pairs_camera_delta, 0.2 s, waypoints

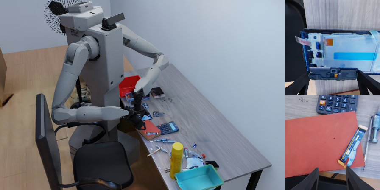R 4 227 1833, 50 53 69, 46 51 -73, 39. L -38 177 2005, 1 83 56, 94 -19 28, 67. Camera 1309, 0 -83 -56

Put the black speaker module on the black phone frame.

R: position x=+43 y=+43 z=-72 rotation rx=-3.9 ry=-5.6 rz=+3.8 grip=-9 | L: position x=+2 y=+7 z=+7 rotation rx=+0.1 ry=+0.0 rz=-0.1 grip=-8
